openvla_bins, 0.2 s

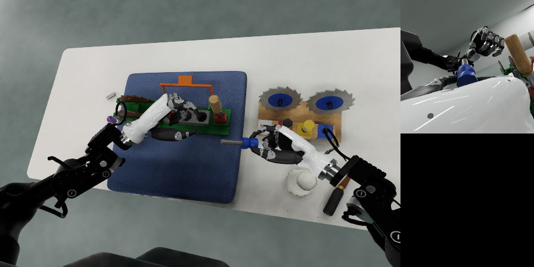R 119 24 543, -99 -12 -11, 2 -76 65, 25, tips -36 123 221, -31 164 205, -40 120 159, -60 125 150, -80 130 142. L -6 -23 532, 94 24 -24, 18 -95 -26, 28, tips 36 123 223, 32 168 208, 41 123 159, 61 128 151, 82 135 145. Camera 745, -20 -25 -95

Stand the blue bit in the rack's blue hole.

134 133 126 130 131 125 0 128 128 128 128 128 128 128 128 128 128 128 128 128 128 128 125 128 125 102 142 127 92 128 128 128 128 128 128 128 128 128 128 128 128 128 128 128
